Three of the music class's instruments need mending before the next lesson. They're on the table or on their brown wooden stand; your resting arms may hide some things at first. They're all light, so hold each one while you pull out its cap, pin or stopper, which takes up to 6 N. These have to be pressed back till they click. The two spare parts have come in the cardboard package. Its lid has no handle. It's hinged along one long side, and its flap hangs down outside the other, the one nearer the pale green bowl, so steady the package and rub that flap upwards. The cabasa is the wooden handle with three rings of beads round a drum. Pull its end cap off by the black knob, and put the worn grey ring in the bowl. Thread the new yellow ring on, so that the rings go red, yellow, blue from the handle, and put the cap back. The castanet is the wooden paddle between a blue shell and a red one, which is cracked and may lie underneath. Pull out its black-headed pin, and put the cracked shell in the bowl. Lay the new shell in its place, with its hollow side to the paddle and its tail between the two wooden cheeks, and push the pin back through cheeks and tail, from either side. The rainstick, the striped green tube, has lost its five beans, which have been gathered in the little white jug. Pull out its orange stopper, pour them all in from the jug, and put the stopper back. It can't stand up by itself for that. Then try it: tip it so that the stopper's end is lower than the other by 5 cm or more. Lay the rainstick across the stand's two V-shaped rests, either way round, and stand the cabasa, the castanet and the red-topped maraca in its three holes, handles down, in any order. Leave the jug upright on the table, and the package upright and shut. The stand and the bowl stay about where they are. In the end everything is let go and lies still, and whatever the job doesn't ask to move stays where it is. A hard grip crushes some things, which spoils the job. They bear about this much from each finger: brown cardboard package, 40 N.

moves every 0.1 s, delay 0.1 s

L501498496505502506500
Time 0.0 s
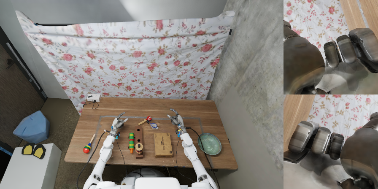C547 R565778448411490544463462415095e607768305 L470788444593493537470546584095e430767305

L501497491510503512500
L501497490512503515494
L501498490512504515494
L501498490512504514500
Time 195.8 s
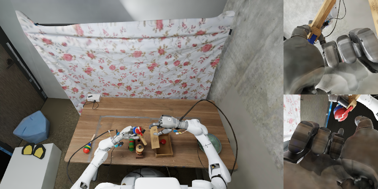C547 R522721376424564492559564452036e623750317 L501739376582480447556511582020e413758290

L513489487490501483490
L509495490494501489490
L508496491495501490490
L506493492494501489490
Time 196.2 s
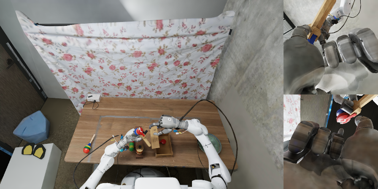C547 R522721376424564492559564452036e623750317 L505736372576459450558508581020e419764285

L508494491494502489490
L506497494497501493490
L505497495497500494490
L504496495496500493490
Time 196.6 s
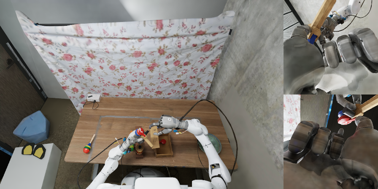C547 R522721376424564492559564452036e623750317 L507734370570447452560506580020e423767282

L505496493496501492490
L506496493496501492490
L505496494497501493490
L503497495498501496490
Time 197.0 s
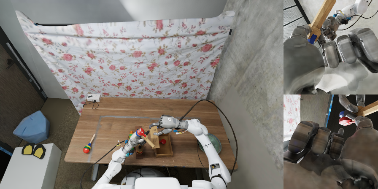C547 R522721376424564492559564452036e623750317 L509732369564438455561505579020e426769280

L501498497
hold
hold
hold
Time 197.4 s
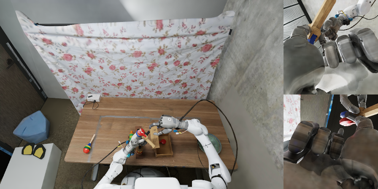C547 R522721376424564492559564452036e623750317 L509732368562436455561504579020e427770279

R493505500499499500500
R489508499
R487509499498499500500
R489506499
R492504499
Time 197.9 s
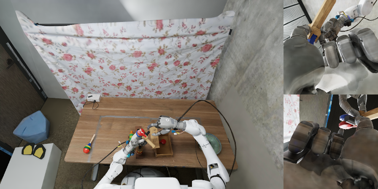C547 R519724376424565491560563451036e621751318 L509732368562436455561504579020e427770279

R493503498
R493504499
R493505498
R493505499
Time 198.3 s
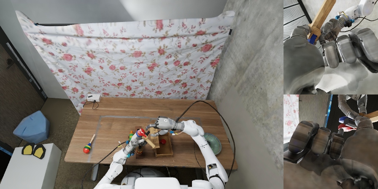C547 R517726376424565491560563451036e620753318 L509732368562436455561504579020e427770279

R494504499
R495503499
R497501499499499500464
R497500499499499500464
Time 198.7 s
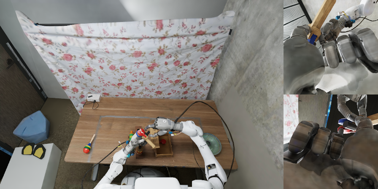C547 R515727376424564490560563451024e619754318 L509732368562436455561504579020e427770279

R498501500500500500491
R499501500500500500491
R499501500500500500491
hold
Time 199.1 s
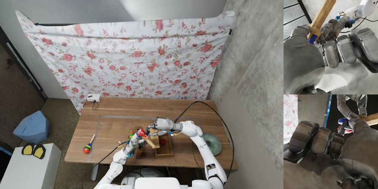C547 R515727376424564490560563451012e619754318 L509732368562436455561504579020e427770279

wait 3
R503501504
R505501507
R507501511
R508500512
R505500508
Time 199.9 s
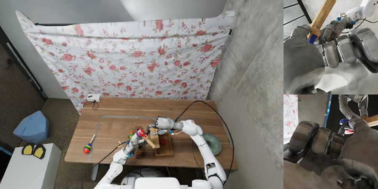C547 R517727378424564489560563451012e618753319 L509732368562436455561504579020e427770279

R506500508
R505501507
R506501508
R505500507
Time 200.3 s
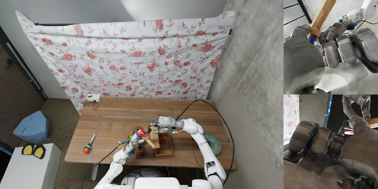C547 R518728381424564490560563451012e618752321 L509732368562436455561504579020e427770279

R505499506
R505498506
R504498505
R502498503
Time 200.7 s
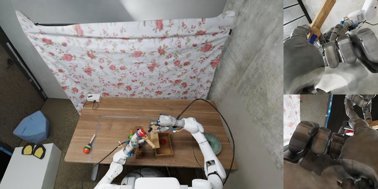C547 R520728383424564489560563451012e618751322 L509732368562436455561504579020e427770279

R501498501
R500498500
R500498500
R500498500
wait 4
R509510505498504499491
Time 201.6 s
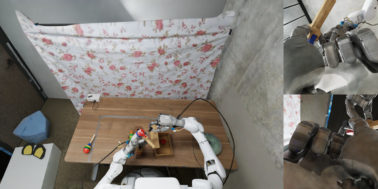C547 R520728383424564490560563451012e618751322 L509732368562436455561504579020e427770279

R518522510496507498491
R524530513494510497491
R516521508495507498491
R516521507495507499491
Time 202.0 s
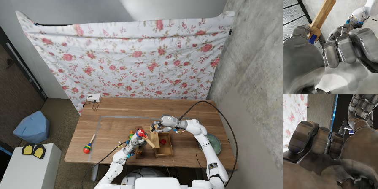C547 R526735387425566493557559443012e621752317 L509732368562436455561504579020e427770279

R519524509495508498491
R524531512493510497491
R517521508495506498491
R517521508495506498491
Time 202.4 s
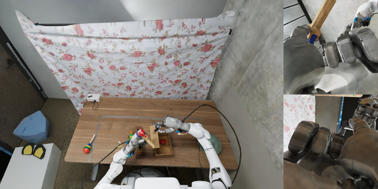C547 R533743391426567497552554434012e623753311 L509732368562436455561504579020e427770279

R520525511495508498491
R524531513494510497491
R516521508495507498491
R517520507495507499491
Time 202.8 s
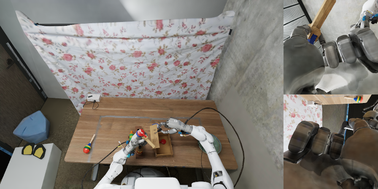C547 R540752395428569500546548425012e625754306 L509732368562436455561504579020e427770279

R520524510495509498491
R524531512494510497491
R516521507496506498491
R516521507495506499491
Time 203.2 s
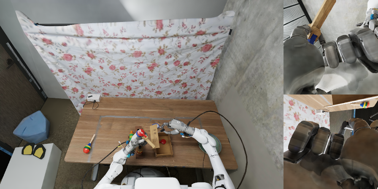C547 R547760399430571503539542418012e626755301 L509732368562436455561504579020e427770279

R520524510494509498491
R525531512493510497491
R516520506496506498491
R516520507496507498491
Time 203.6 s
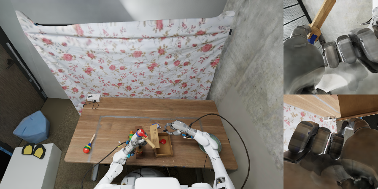C547 R554769402432573505531535412012e626756298 L509732368562436455561504579020e427770279

R520524510495509498491
R524530511494510498491
R515520507496506499491
R515520507495506499491
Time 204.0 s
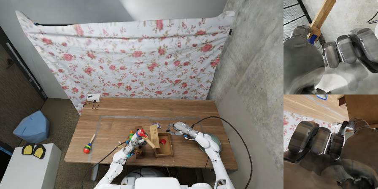C547 R561778406435576508522529407012e626756295 L509732368562436455561504579020e427770279

R519524510494508498491
R524530512494510498491
R515520507496507499491
R515520507496507499491
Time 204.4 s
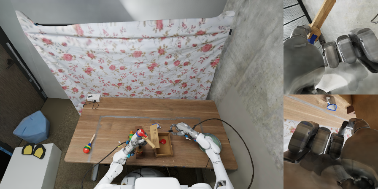C547 R568786411438578510513522403012e626757294 L509732368562436455561504579020e427770279

R518524509495508498491
R523529511493509498491e501499499
R515519506496506499491
R515520507496506498491
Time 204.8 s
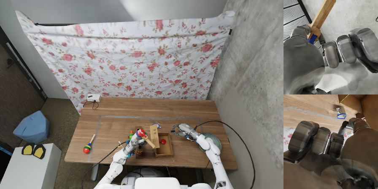C547 R575794414441580511503516401012e626757294 L509732368562436455561504579020e427770279

R519525509495508497491
R523530511493510497491
R513518507496506499491
R513518508496506499491
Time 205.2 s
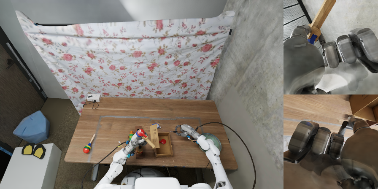C547 R582803418445583512493509401012e625758294 L509732368562436455561504579020e427770279

R518524510495508498491
R522529512494510498491
R513518508496506499491
R512518508497506499491
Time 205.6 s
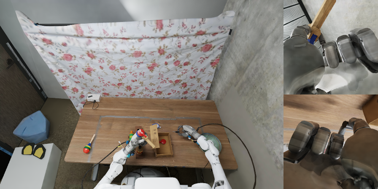C547 R589812422448585512483503402012e624759295 L509732368562436455561504579020e427770279

R515521509496506498491
R515524508495507499491
R512519507496506499491
R507512505498503499491
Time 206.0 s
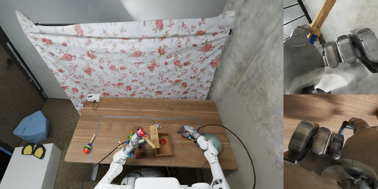C547 R594820425451587512475499403012e622760298 L509732368562436455561504579020e427770279

R503511502
R501511501
R500513500499501500491
R500511500
